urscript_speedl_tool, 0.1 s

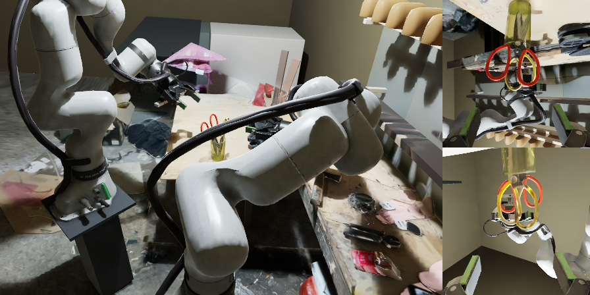R 107 647 1115, -90 0 43, -43 -4 -90, 85. L -114 623 1226, 73 45 -51, 53 11 84, 86. Camera 840, 0 56 83, 100 0 0

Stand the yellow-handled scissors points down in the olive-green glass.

speedl(in_tool([-0.003, 0.000, 0.001, 0.00, 0.00, 0.00]), a=5) # right
rq_move(0) # right
speedl(in_tool([-0.001, -0.003, -0.002, 0.00, 0.00, 0.00]), a=5) # left
rq_move(1) # left
